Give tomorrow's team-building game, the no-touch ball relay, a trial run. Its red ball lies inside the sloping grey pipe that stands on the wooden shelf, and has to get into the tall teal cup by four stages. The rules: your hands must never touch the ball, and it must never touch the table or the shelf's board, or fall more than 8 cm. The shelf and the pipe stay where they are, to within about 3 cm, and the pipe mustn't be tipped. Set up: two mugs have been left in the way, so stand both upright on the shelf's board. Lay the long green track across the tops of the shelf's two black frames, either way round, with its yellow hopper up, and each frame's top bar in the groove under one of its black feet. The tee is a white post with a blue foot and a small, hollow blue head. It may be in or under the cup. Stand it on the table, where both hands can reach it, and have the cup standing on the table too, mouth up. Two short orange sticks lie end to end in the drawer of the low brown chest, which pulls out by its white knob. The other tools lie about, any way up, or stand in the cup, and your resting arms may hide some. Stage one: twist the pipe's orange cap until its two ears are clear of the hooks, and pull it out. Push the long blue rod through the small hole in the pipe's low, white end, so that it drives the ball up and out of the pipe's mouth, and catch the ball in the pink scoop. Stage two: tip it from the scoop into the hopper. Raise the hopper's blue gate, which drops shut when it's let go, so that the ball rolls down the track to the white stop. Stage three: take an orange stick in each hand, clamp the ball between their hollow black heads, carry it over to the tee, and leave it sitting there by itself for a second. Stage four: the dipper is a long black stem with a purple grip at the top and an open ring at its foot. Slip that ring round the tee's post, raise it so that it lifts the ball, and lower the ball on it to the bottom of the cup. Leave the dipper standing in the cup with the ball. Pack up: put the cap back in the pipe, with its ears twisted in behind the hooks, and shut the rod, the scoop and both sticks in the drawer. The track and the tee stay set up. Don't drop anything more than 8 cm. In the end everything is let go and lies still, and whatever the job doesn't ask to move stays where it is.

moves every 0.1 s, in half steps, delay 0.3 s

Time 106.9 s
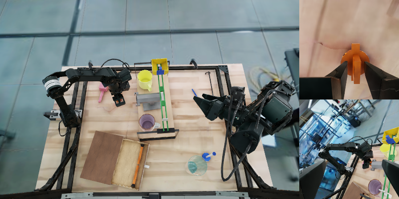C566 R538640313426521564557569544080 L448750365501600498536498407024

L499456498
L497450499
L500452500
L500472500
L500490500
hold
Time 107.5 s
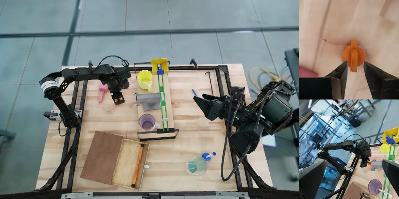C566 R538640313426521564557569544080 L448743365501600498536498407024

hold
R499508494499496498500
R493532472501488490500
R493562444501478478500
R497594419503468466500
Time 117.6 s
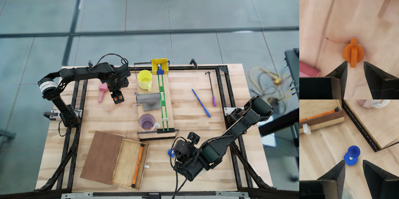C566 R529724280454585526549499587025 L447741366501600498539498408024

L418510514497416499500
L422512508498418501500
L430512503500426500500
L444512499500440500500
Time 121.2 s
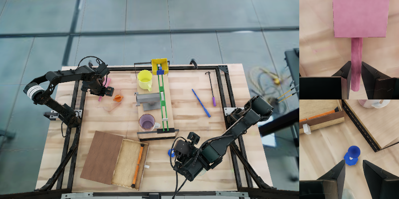C566 R529724280454585526549499587025 L423750370502600499597498477014

L580440479512536493490
L575440471510536494490
L572438466511536491490
L562444460509532492490
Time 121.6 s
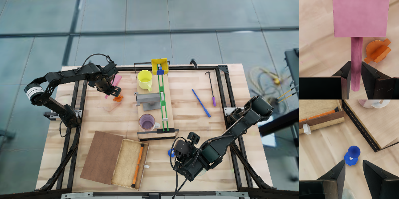C566 R529724280454585526549499587025 L438739369507600506589497455014

L557446458509530492490
L554446453508530493490
L552446450508530493490
L547444445507530492490
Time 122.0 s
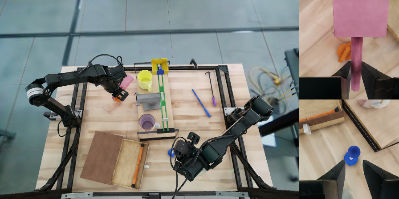C566 R529724280454585526549499587025 L453726360515598511575496434014

L543442443507528492490
L538440434508530491490
L538436425507534489490
L532434419507534489490
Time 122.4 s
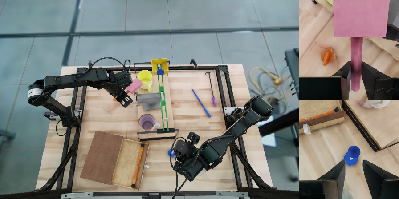C566 R529724280454585526549499587025 L462717351522597512561496421014

L527432418507534489490
L518434414506534490490
L510434413505536488490
L503440420505532488490
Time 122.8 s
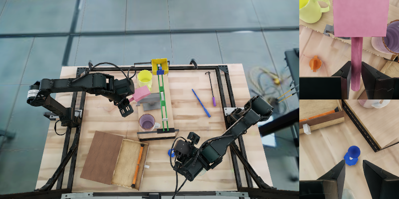C566 R529724280454585526549499587025 L469704336531594511541497409014

L500444427504528491490
L499468457501516495490
L499490487
hold
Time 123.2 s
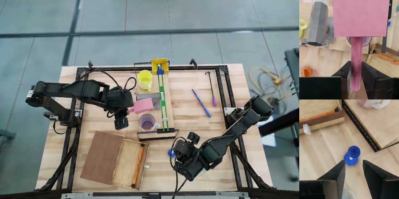C566 R529724280454585526549499587025 L471690317541591505516498401014

hold
hold
hold
R490480506500494504506
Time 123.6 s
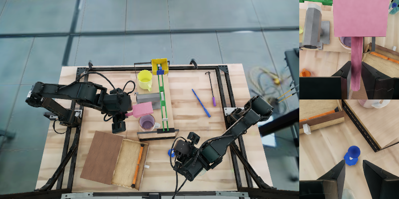C566 R529724280454585526549499587025 L471689315542591504514498401014

R480462514500486509506
R469436527500480516517
R463422532500476521514
R460414543501472522523
R459416553504472523516
R461420561505474525522
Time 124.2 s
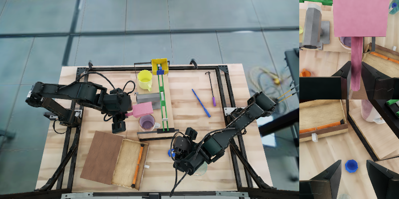C566 R525715284445581521540503592039 L471689315542591504514498401014

R462422566505474525514
R464424566505474525508
R467426567506472527500
R469430566507474528500
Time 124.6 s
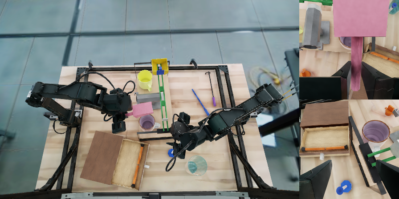C566 R517699295430570511521506598066 L471689315542591504514498401014

R468432564507474528500
R472442555508478526500
R476450546506480522500
R479460532505484518500
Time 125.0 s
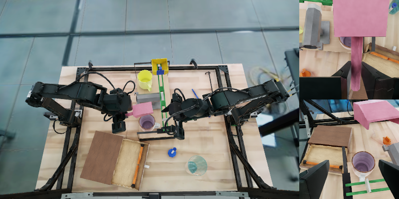C566 R510684309417556499502505600071 L471689315542591504514498401014

R483470526505488513500
R490486510502494508500
R497496502
hold
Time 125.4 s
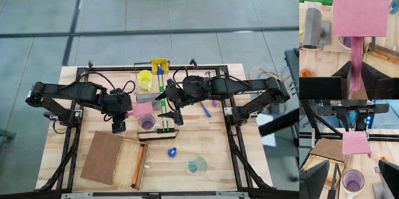C566 R505674319410542489488501599071 L471689315542591504514498401014

hold
hold
hold
R491506500
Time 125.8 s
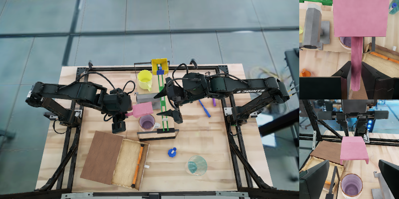C566 R504674319410541488487500599071 L471689315542591504514498401014

R483510498
R476512498
R477510497
R486506499
R487504498
R486506499
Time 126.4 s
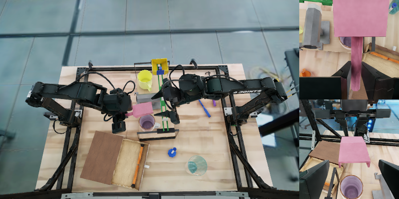C566 R501676319410541488487500599071 L471689315542591504514498401014

R483506498
R490504499
R490504499
R490506499
